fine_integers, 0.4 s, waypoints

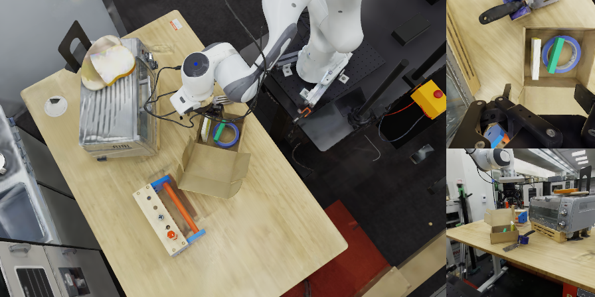R 545 -6 202, 0 0 -100, -69 72 0, 84. Camera 776 453 1414, -18 -25 -95, -82 57 0
54479,-553,20150,11645,-29147,41,8383

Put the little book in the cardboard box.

done
